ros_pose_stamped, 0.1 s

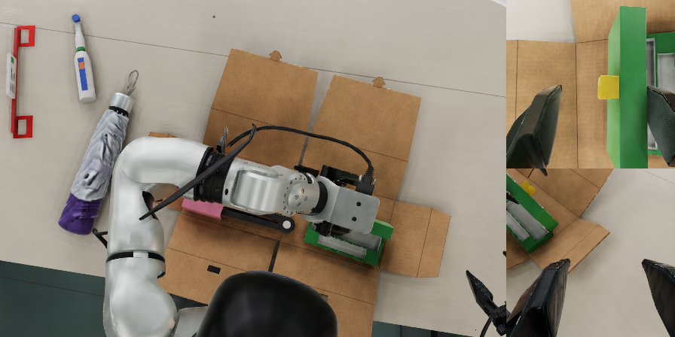R 218 -265 127, 57 58 -58, 71 -70 0, 56. L 251 -73 66, 21 -63 -74, -97 -3 -25, 60. Camera 77 26 922, 21 7 -98, 33 -95 0
right_pose: {position: {x: 0.2177, y: -0.2652, z: 0.1269}, orientation: {x: -0.821, y: -0.344, z: -0.421, w: 0.174}}
right_gripper: {position: 0.0562}
left_pose: {position: {x: 0.2509, y: -0.0728, z: 0.0658}, orientation: {x: 0.640, y: -0.680, z: 0.325, w: 0.148}}
left_gripper: {position: 0.0596}

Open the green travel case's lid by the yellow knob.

right_pose: {position: {x: 0.2178, y: -0.2652, z: 0.1270}, orientation: {x: -0.821, y: -0.344, z: -0.421, w: 0.173}}
right_gripper: {position: 0.0563}
left_pose: {position: {x: 0.2773, y: -0.0720, z: 0.0605}, orientation: {x: 0.664, y: -0.663, z: 0.283, w: 0.198}}
left_gripper: {position: 0.0600}
